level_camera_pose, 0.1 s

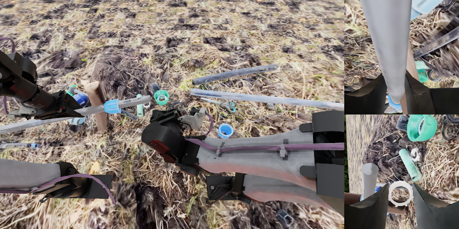R -54 455 248, -13 35 93, 40 88 -27, 33. L -347 455 256, 20 98 3, -15 0 99, 23. Camera 818, -1 88 48, 100 1 0
R486614312487535593540588473033 L413614314520598503485500599023

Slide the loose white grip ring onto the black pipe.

R488603316487528595512596474026 L413614313521598503486500599012
